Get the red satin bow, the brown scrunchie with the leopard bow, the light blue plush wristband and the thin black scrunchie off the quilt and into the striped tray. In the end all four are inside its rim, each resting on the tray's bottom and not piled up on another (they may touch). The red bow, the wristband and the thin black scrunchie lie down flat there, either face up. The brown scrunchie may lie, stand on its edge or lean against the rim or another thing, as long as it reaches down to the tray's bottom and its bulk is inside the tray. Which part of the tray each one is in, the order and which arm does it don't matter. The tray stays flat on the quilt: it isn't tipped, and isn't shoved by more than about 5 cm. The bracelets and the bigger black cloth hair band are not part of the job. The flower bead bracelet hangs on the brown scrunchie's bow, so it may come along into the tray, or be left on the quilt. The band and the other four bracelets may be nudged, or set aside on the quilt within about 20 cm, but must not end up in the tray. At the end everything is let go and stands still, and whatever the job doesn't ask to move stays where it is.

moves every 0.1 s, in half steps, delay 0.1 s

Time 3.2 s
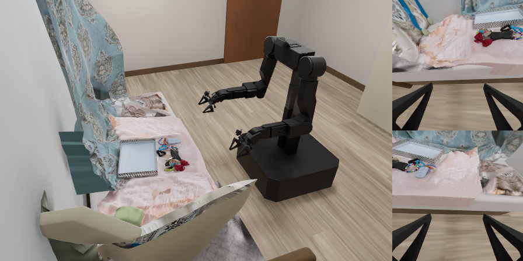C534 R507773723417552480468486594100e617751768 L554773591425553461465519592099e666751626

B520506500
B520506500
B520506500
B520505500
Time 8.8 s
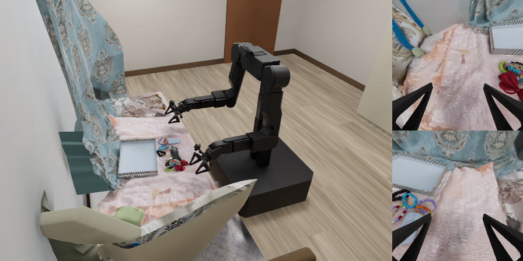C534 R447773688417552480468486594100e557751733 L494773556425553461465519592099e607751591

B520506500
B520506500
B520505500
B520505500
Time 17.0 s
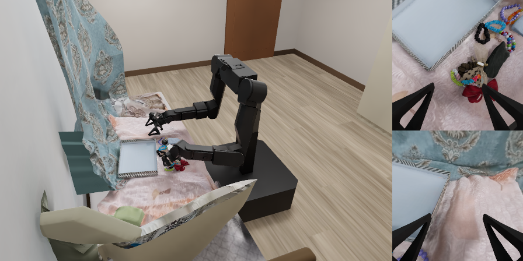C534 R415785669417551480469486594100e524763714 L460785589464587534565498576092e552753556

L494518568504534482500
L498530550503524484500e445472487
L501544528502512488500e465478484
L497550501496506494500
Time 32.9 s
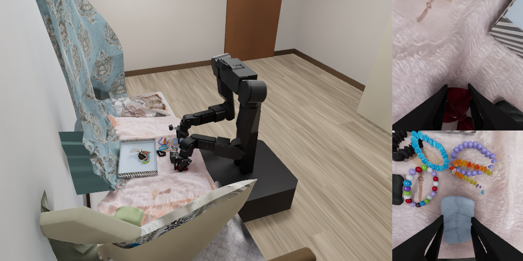C534 R469802658464593490477501597046e550765708 L471802584466589468429498571037e557764582

R485456495 L486460504
R479446493e473504503 L480444497
R472424490497500509500e466504501 L475424491499500508500
R474412491497498509500 L479412488499500508500
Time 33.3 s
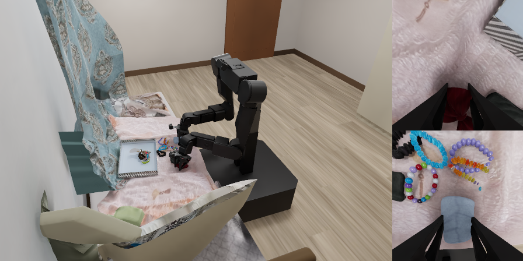C534 R470798659468594492477500597046e548766708 L471798586470591470430500571037e554763580

R482418492495500509500 L484420492497500509500
R487432494497500509500 L491436497497500509500
R491456495497500509500 L496464501500502506500
R490472492495500509500 L493478495499500508500e504504501
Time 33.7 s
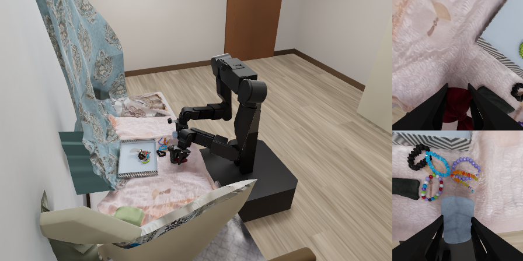C534 R469788659467594492477500597046e545766708 L470787586469590470430500571037e551761577

R492482493496500505500 L492482493498500506500e503504503
R492484493 L495486496
R492484493 L494486498500498506500
R492484493498500506500 L494486500500498506500
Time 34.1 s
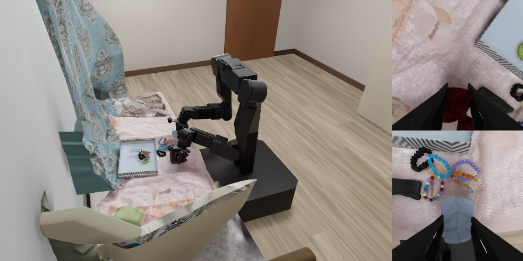C534 R468787659466594492477500597046e545766708 L470785585468589469430500572037e551761577

R494486494 L496492501
R495492496 L497496501
R496496499 L497498503
L499498504
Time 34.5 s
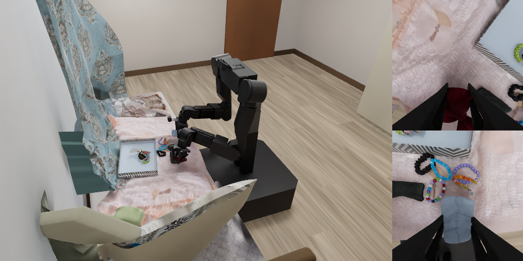C534 R467785658464593491477500597046e544766707 L470784584466589468430499571037e551761577

L499500504
hold
hold
hold
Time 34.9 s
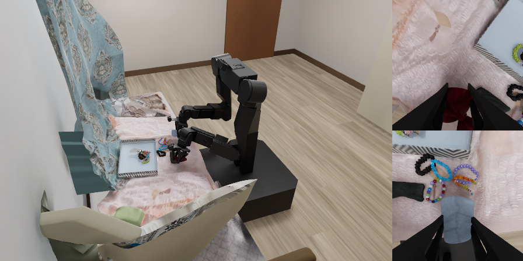C534 R467785658464593491477500597046e543766707 L469784584466589469430498571037e551761577

hold
R481502493 L483502500500506500500
R462502489500502500500 L467502503500514500500
R431502480500506500500 L443500499500522500500
R417514476499506496500 L422498494497526501500
R399518469500508494500 L407498487493532502500e441474480
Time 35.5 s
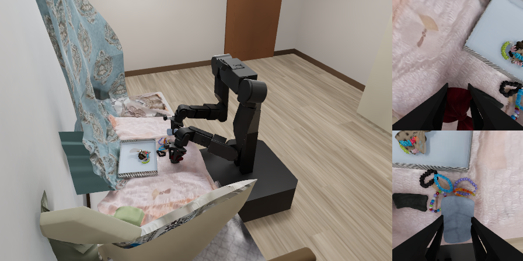C534 R457781655460591491478500598046e534766703 L461783587461589475440495580037e547760576

R387518467501510492500 L398504488494536500500
R383520464501510492500 L395506485494534498500
R386522463500510494500 L390504487494536498500
R390528464501510492500 L390504487494538498500
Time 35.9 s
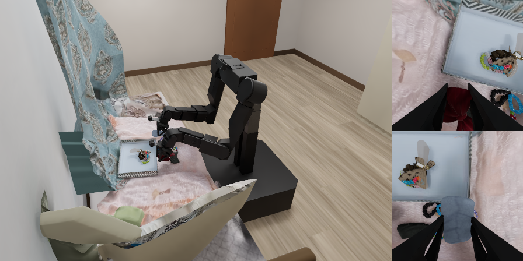C534 R433779649459591494484500599046e514762693 L440782588452587486466496594037e534753571

R390528462499508489500 L392508488494538498500
R390526462500508487500 L399512486494534498500
R392526465501510490500 L405516486493534495500
R409536469499508489500e406430461 L432534489494526494500
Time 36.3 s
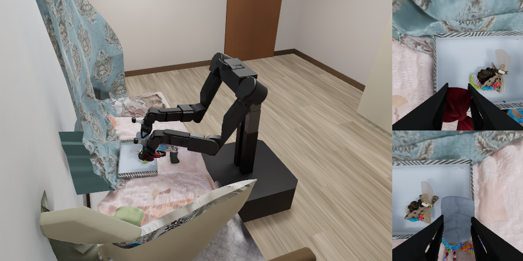C534 R408778641457590496491500600046e494753683 L418780589447585500496498600037e519741568

R428548471501508485500e416428467 L456550487494516492500
R460578493506504487500 L487574489497506490500
R491600497503502486500 L505590487497498490500
R517608500501500485500 L508578488498498493500
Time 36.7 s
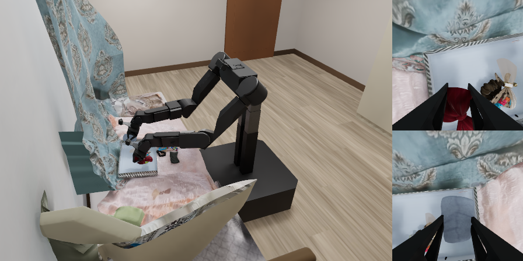C534 R391781637456590497496501600046e479740677 L408786589447584505508500600037e509732570

R524600498501500485500 L508562488498498493500
R515572494499500489500 L499542485498498495500
R508552490499500491500 L494532487
R507534492499500491514 L496520488498498495519
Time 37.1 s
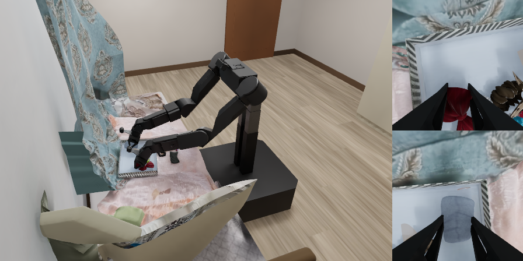C534 R391795637459591498496500600046e477738675 L408797589448585505507499600037e506731573

R515528493499500491514 L504516489498500495519
R517524495498500493509 L504510489497500497512
R517524495498500493500 L504506489
R517524495498500493500 L504506489
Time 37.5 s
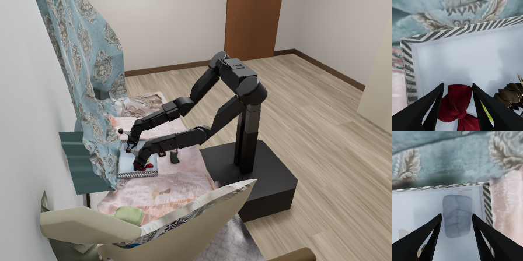C534 R390796637460591499496499600058e475735674 L408798589449586505508499600055e504729574

R517522495498500493500 L501506490
R512514496 L501504490
R508510496 L501502490
R504508499 L499500496
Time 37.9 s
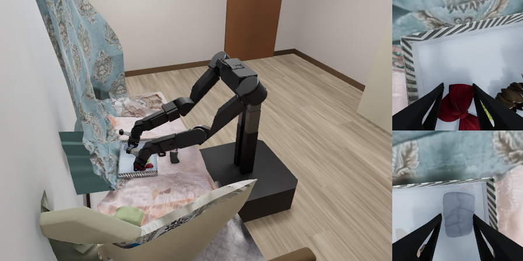C534 R391798636461592498496500600058e475735674 L408799588450586504508500600055e504729574

R504506501 L499500496
R502506501
R502504501
R504504501
hold
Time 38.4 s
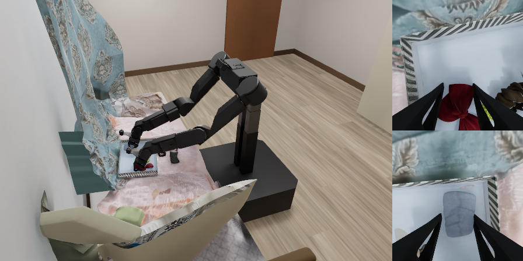C534 R392798636462592498495500600058e475735674 L408799588450586504508500600055e504728574

hold
hold
hold
hold
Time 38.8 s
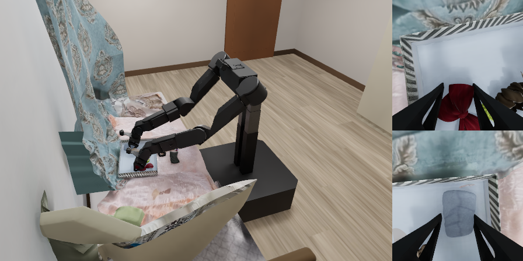C534 R392799636462593498495500600058e475736674 L408799588450586504508500600055e504728574

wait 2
R491486497 L491484495
R485470495 L484468492
R481446493 L480440491
R477422494 L486422493
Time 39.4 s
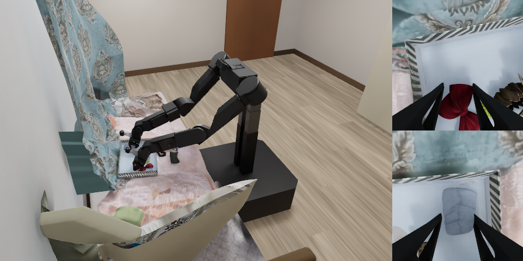C534 R394798636466594498496501600058e476736674 L407796588452587504508500600055e504728573

R506416487499492508495 L522426474502498507500
R543428485501484504495 L557438458
R588470479501476503492 L594470442501498503500
R605486477502472501492 L605478435
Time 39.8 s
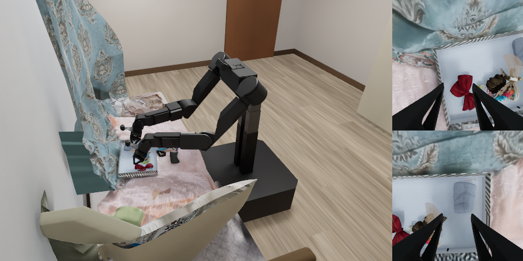C534 R401786633469595495488501599052e481742676 L413782582452588502506501600055e513733564

R607486471502470501492e558554541 L601468433502498505500
R600478467502470501492e544538538 L598464430
R598478472504470501492 L598466430499498504500
R601482471500470500492 L602472429497496501500
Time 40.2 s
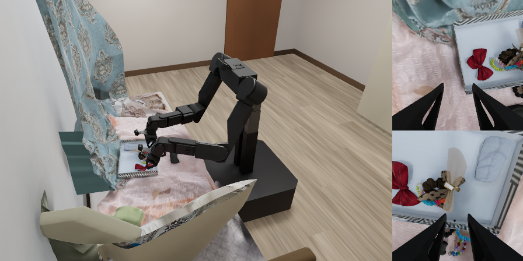C534 R425787626477597492468500595039e493752683 L434777568453588502505500600055e533741550

R599498477501472496492 L594476437
R587504481501474496495 L585478443499498502500
R545522498505482504500 L565484459
R507536511509490511500 L548488470
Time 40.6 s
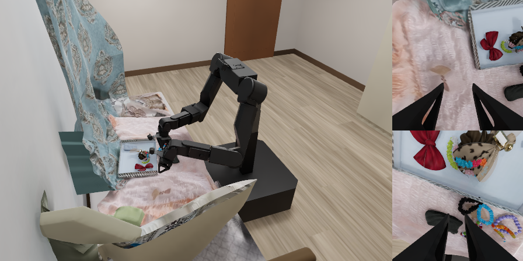C534 R446789621485598488451504587029e497755690 L451773555453588501502500600055e549741540

R501542496 L527496488
R499550497e494498498 L513502492
R496538505e487494502 L506504496e504492489
R492518510506500500500 L506504496e504492489
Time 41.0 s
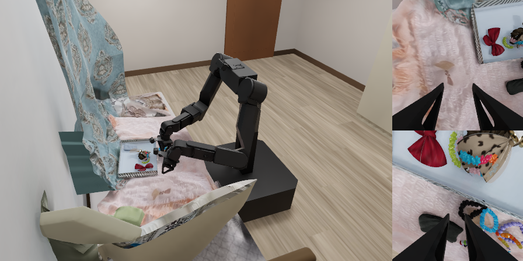C534 R447795619483598487449503586029e495754692 L455772553452588501502500600055e555741538

R484500509 L509504493
R484500509 L501498496
R486502510
R486502510 L501502496
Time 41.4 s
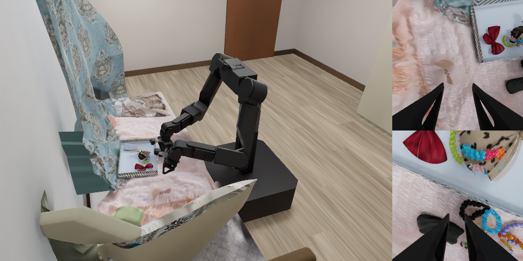C534 R447796619483598487448502586029e495754692 L456772553453588501502500600055e555740537

R489502509 L503504497
R494502504 L503504499
R499504502
hold
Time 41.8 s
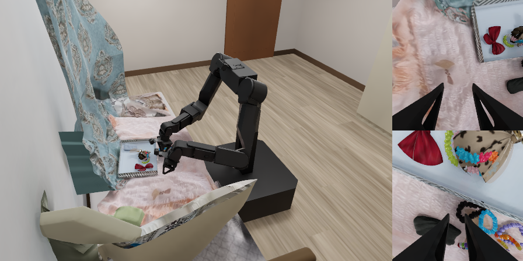C534 R446796620482598489449501586029e494754692 L456772553453588501502500600055e555740536

hold
R502512501500504500500
R504524501500508500500
R509532499501508498500
R510536497501508498500
R511538491499508496500
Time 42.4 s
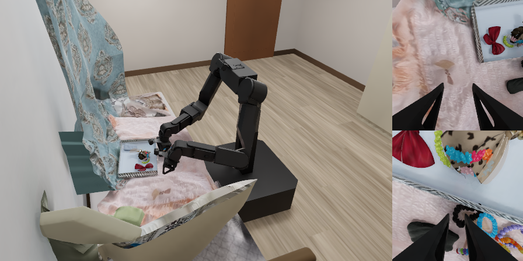C534 R444799621480597490453499588029e494754692 L456772553453588501502500600055e555740536

R510536489499508496500e503504484
R509524493499506497495e499502491
R510512497501500498495
R500500500500500500492 B500500500
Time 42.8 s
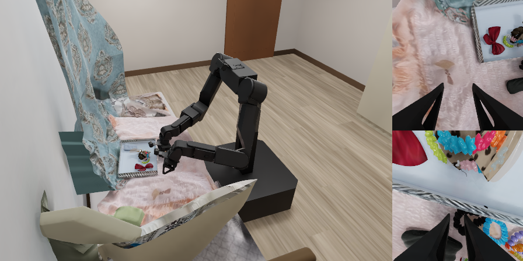C534 R444803621480598490457500590025e495754690 L456772553453588501502500600055e555740536

R500500500500500500492
R501502498499500502492
R503502497500500500493
R503502497500500500494
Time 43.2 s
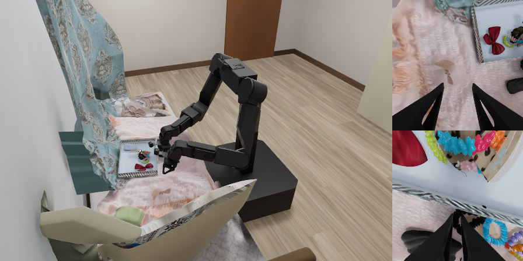C534 R444803621480598490457500590013e495754690 L456772553453588501502500600055e555740536

R504502495498500499495
R503502497498500499495
R503502497500500500495
R503502499500500500495
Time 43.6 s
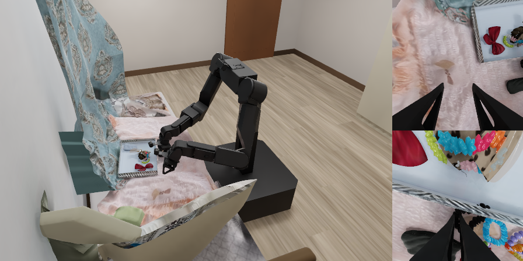C534 R444803621480598491457500590008e495754690 L456772553453588501502500600055e555740536

R501502498500500500495
R501502498498500499506
hold
hold
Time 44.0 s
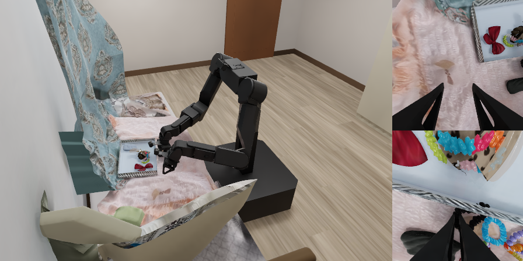C534 R444803621480598491457500590008e495754690 L456772553453588501502500600055e555740536

R503502497
hold
R507498486
R509494474
R510486465
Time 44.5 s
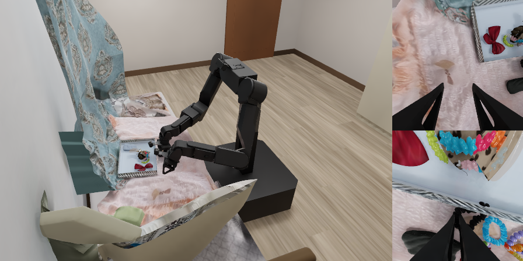C534 R444803620480597490457501590008e495754689 L456772553453588501502500600055e555740536

R507482468501500498500
R495466479
R487450483e461478495
R486434491e455474508
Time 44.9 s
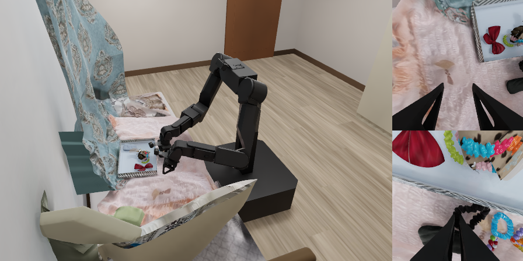C534 R447799616483598491459501591008e494753686 L456772553453588501502500600055e555740536

R484420499500494506500
R485430507497496508500
R494444506497498508500
R501468503
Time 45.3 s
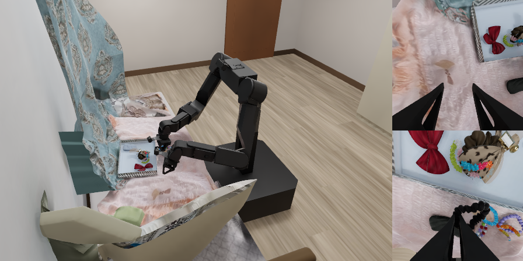C534 R446788616484598491458501591008e489750687 L456772553453588501502500600055e555740536

R494482500500498506500
R492488499
R491490501
R492492504
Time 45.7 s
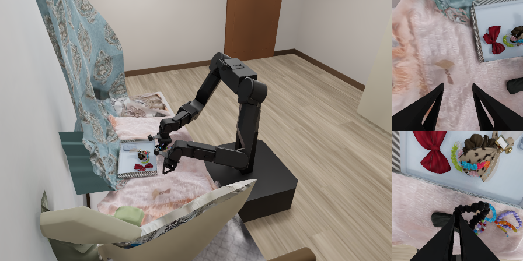C534 R446786615483598491458501591008e488749688 L456772553453588501502500600055e555740536

R492492504
R496494501
R497496497
hold
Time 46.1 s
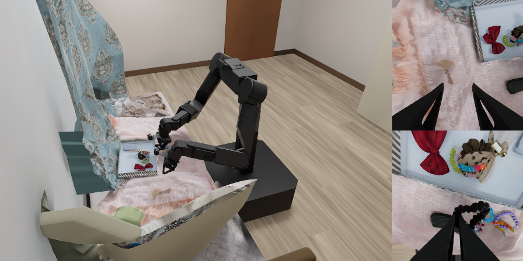C534 R445785616482598491458500591008e487749689 L456772553453588501502500600055e555740536

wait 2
R483500513
R464500526499500502500
R434498551499500504500
R415500568499502504500e461468556
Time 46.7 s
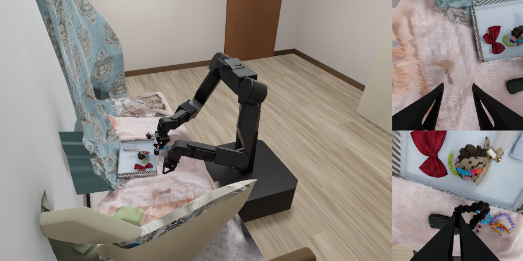C534 R442784618481598490455501590008e485747691 L456772553453588501502500600055e555740536

R406504582499506504500e459464562
R403510589502504505500
R442548563
R469578542503506499500
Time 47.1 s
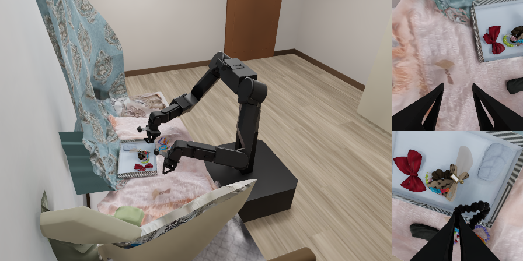C534 R424783631475596486455501589007e479741701 L456772553453588501502500600055e555740536

R492586523504506495500
R509586511503504491500
R509572499501502490500e503508484
R505560498501502492500e500504481
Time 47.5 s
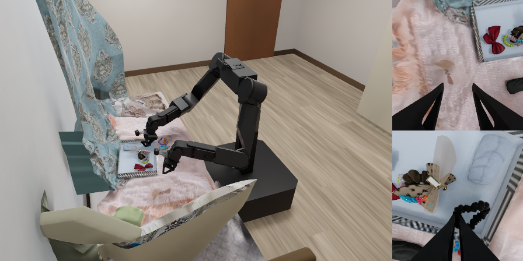C534 R420794634474596487456500590007e479742702 L456772553453588501502500600055e555740536

R502540505504502495519
R504522501502502494519
R505512493499500496513
R505510493
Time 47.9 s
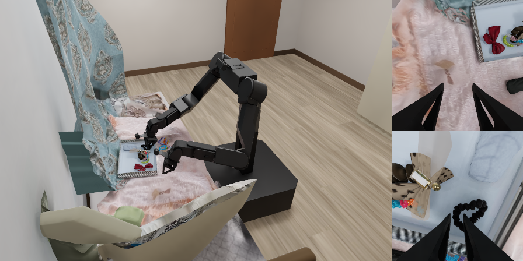C534 R420799635475596488457500590025e479742701 L456772553453588501502500600055e555740536

R506510496
R506512496
R505510498
R503508499
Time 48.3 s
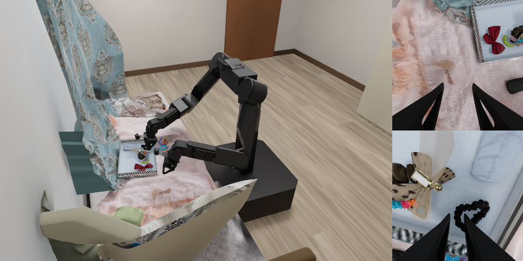C534 R420800635476596488457501590026e479742700 L456772553453588501502500600055e555740536

R502506501
R502504501
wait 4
R494488498
R487474495
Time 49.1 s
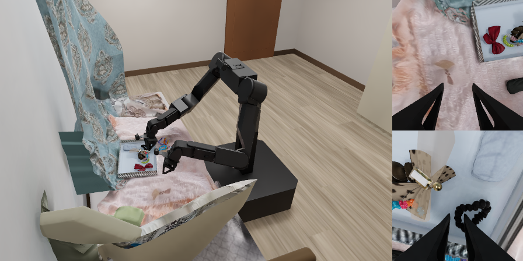C534 R420800635477597488457501590026e479742700 L456772553453588501502500600055e555740536

R482452492
R480436491
R485422506497498508500
R489410519496498511500
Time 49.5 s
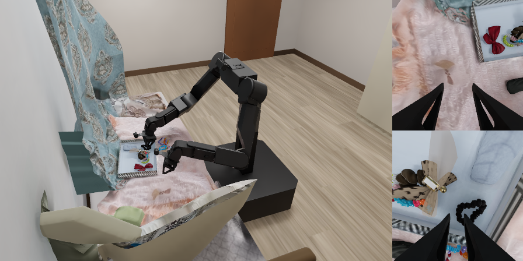C534 R420794633480597489457501590026e477740701 L456772553453588501502500600055e555740536

R491414558492496523500
R495422583487492531500
R510444592489492526500e529490622
R520462583493494521500e530486608
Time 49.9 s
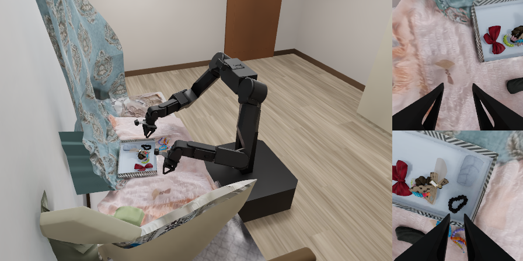C534 R418779644468593482454502589026e479738714 L456772552453588501502500600055e555740536

R511460553495494520500
R516466533494494513500
R514484515496496505500
R507492511
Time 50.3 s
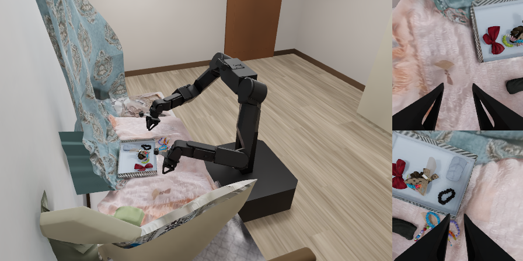C534 R420774655460589478452500588026e483736729 L455772553453588501503500600055e555740537

R500492506
R501492504
R499492504
R499496504
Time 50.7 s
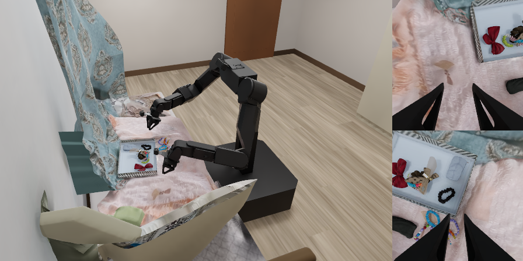C534 R421773655460589477452500588026e484736730 L455772553453588501503500600055e555740537

R499500504
hold
hold
hold
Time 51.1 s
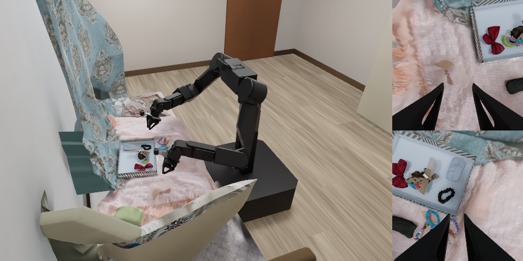C534 R421773656459588477452500588026e484736730 L455772553453588501503500600055e555740537

hold
hold
hold
hold
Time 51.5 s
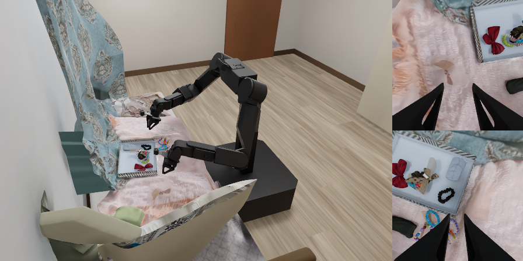C534 R421773656459588477452500588026e484736730 L455772553453588501503500600055e555740537

hold
hold
hold
hold
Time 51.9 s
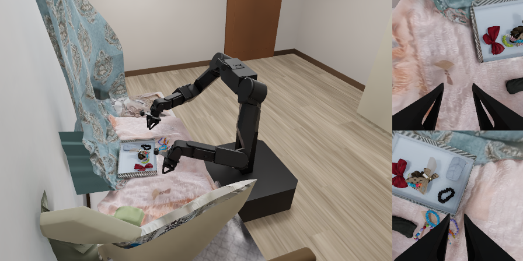C534 R421773656459588477452500588026e484736730 L455772553453588501503500600055e555740537

done
